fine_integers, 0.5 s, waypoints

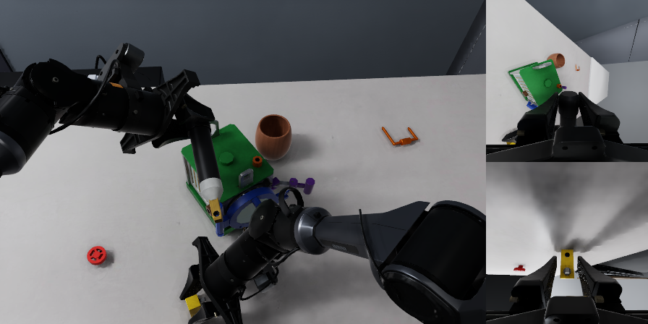R 210 82 23, -21 60 -77, -95 -32 0, 38. L 409 58 251, 34 -70 -63, 5 -65 75, 35. Camera -8 16 719, 59 -4 -81, -6 -100 0
21002,8247,2306,-21410,15324,7759,3757,40864,5834,25092,22656,2434,3685,3487

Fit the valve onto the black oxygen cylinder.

21003,8261,2265,-21416,15307,7736,0,39138,6386,26945,22515,2821,4104,0
